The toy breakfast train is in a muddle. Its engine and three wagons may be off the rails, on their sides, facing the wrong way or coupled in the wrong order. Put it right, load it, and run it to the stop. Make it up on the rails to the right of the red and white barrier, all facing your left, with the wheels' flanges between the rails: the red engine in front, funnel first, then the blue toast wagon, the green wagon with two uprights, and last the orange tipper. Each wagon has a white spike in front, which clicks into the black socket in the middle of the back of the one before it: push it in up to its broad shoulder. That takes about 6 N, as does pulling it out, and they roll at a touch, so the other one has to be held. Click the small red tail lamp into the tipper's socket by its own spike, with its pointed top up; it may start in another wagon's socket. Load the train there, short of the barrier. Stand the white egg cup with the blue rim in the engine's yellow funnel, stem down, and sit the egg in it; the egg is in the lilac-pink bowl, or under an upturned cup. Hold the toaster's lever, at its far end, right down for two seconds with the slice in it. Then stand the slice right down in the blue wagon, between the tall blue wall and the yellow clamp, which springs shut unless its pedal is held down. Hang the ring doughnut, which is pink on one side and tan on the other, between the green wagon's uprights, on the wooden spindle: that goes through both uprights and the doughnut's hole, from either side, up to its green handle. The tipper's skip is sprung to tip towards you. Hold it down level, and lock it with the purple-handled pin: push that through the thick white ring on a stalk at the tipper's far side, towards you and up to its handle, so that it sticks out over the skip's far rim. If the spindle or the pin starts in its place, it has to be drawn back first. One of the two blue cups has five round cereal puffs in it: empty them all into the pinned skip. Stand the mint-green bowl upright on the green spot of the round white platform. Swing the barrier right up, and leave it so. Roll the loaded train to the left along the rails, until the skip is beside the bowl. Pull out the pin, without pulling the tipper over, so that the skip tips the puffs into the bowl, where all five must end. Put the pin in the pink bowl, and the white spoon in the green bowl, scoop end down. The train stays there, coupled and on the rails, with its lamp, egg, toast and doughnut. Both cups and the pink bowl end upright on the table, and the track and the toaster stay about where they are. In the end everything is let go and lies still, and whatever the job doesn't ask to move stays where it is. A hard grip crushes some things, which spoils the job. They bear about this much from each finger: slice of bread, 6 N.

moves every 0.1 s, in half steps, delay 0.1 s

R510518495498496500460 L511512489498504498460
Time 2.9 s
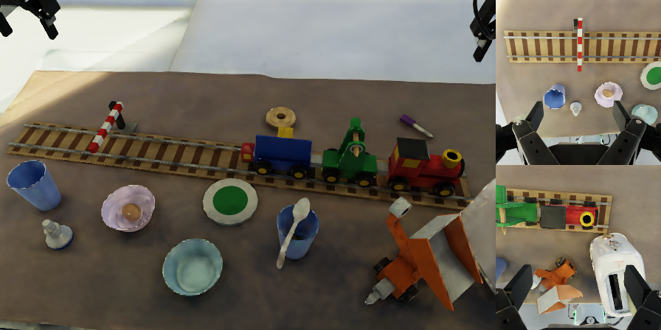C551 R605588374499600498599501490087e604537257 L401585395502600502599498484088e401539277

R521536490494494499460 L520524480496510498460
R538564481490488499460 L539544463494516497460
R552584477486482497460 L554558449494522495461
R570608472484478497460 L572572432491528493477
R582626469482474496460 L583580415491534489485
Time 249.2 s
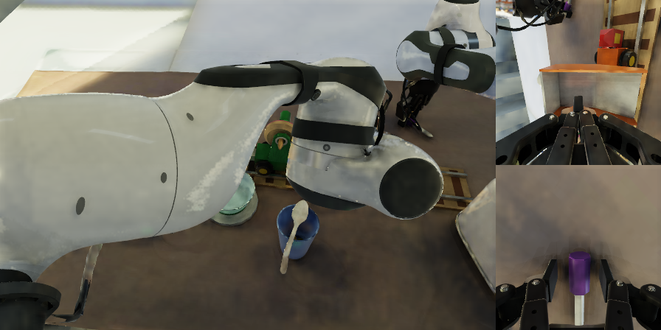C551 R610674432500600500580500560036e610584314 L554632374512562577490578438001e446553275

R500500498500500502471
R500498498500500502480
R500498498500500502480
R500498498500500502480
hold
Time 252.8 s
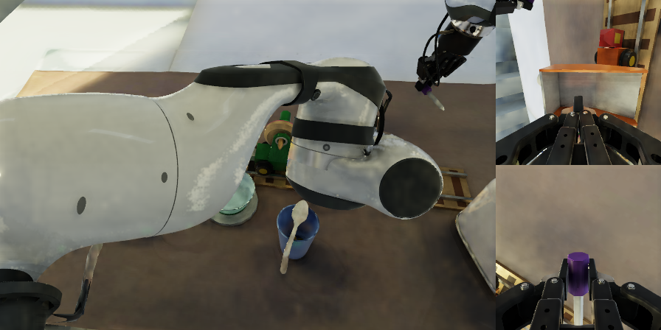C551 R608642430478597505592519534020e615571306 L554632375512563577490578438001e447553276

R427454492487538533490 L510540551
R413468493487538533490 L512538549498500500500
R405480494487536533490 L512532545
R425492494488528525490 L511520531498500500500
R425498496488528525490 L510510523490500501500
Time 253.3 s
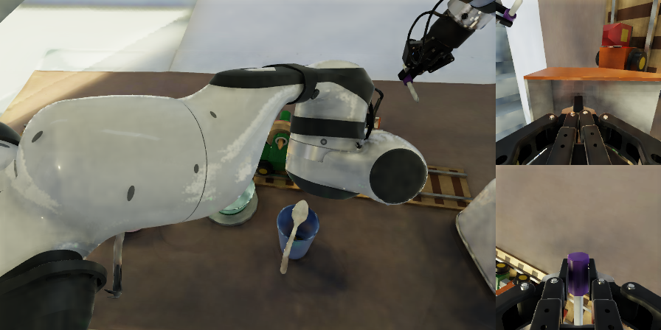C551 R594634429460592506591539511020e615569304 L555639383512564576489577437001e451557280

R420498499488530525490 L509506515480500502500
R432498500490526523490 L505504514482500502500
R428498500490524521490 L502510520476500504500
R430498502490522519490 L500518520472498506500
R436498504489518517490 L500522520473498508500
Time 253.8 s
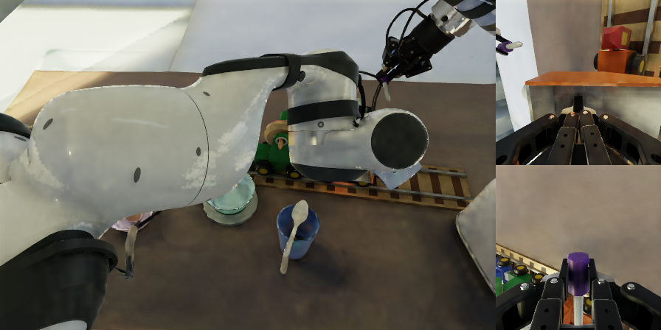C551 R580635429448585508585552495020e614568304 L557640385513573567488568428001e451560284

R440500505493514511490 L500526520475498508500
R449500508495510506490 L498528518475498508500
R455502510497508506490 L497530516477498508500
R465502509498506504490 L497528514483496508500
R471502511498504504490 L497526510487496507500
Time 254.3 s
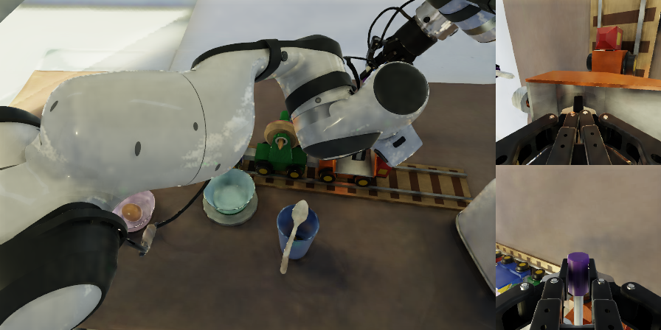C551 R570635429445583508582556488020e611568304 L557642387511583554486555418001e451563290

R475504510 L499526506489498507500
R475502512 L498524502490498505500
R473504514 L496522500490498505500
R473504516 L496520498490498505500
R475504516 L496518496491498507500
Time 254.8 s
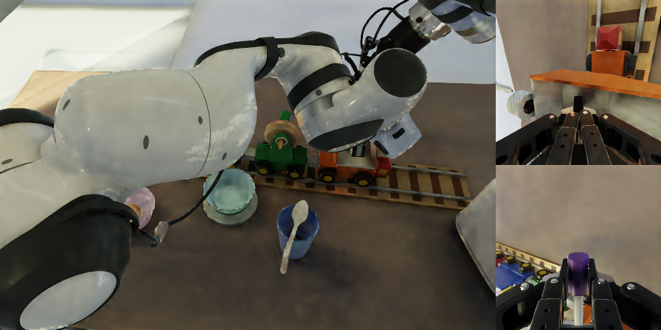C551 R567635429444583507582556487020e610568304 L557644389510586549486550415001e452565293

R481506516 L496516496493498507500
R485506517 L495514494494498505500
R489506517 L495512494496498504500
R491506517 L493512493
R491506517 L493510493
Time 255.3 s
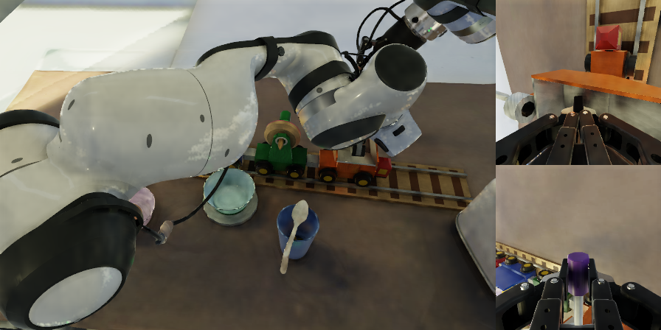C551 R565635429444583507582556487020e610568304 L557644389509588547486548414001e453566294

R491506517 L493510493
R491504517 L493510493
R493504515 L493510493
R497500512 L493510493
R499498508 L495510492
R501496508 L495508494
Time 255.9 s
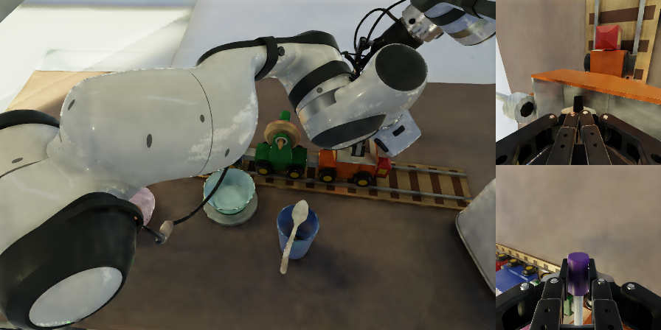C551 R564636430443582508581557486020e609569305 L557644389509588547486548413001e453567294

R501496506 L497508494
R501498506 L500508496
R501498506 L500508496
R500498504 L500508496
R500498504 L500508496
R500498504 L500508496
R500498504 L500508496
R500498504 L500508496
R500500504 L500508496
L500508496
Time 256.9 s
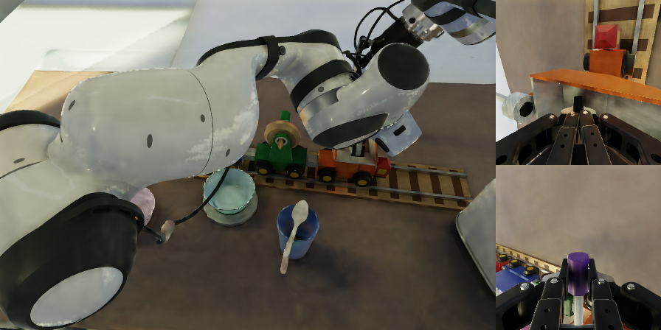C551 R564635431443582508581557486020e609569305 L557644389508588547486547413001e453567294

L500508496
L500508496
L500508496
L500508496
L500508496
